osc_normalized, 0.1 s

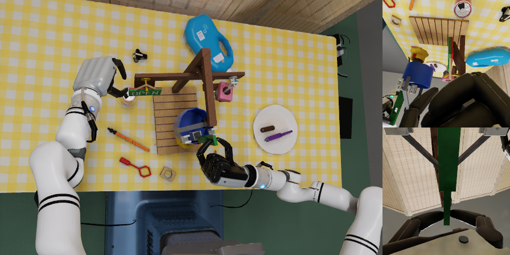R 384 36 397, 92 24 31, -26 97 0, 7, tips -7 84 130, -5 116 136, -14 89 85, -32 88 81, -51 93 79. L 532 249 309, -3 -72 -69, 99 8 -12, 23, tips 13 73 133, 16 119 139, 20 86 84, 37 87 77, 56 94 73. Camera 347 258 1032, 10 -25 -96, -1 -97 25

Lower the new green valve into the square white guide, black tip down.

[0.015, 0.001, -0.025, -0.006, 0.017, -0.007, 1.00, 0.000, 0.000, 0.000, 0.000, 0.000, 0.000, 0.000, 0.000, 0.000, 0.000, 0.000, 0.000, 0.000, 0.000, 0.000, 0.000, 0.000, 0.000, 0.000, 0.000, 0.000, 0.46, 0.000, 0.000, 0.000, 0.000, 0.000, 0.000, 0.000, 0.000, 0.000, 0.000, 0.000, 0.000, 0.000, 0.000, 0.000]
